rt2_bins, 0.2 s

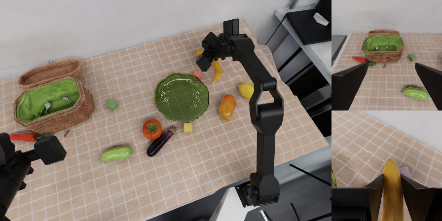R 618 -351 73, 60 29 -74, 52 -85 9, 23. L 353 294 302, 78 0 -62, -1 -100 -1, 86. Camera 146 2 756, 36 -13 -93, -33 -94 0

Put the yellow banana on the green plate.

0 129 128 130 127 128 129 255 128 128 128 128 128 128 0
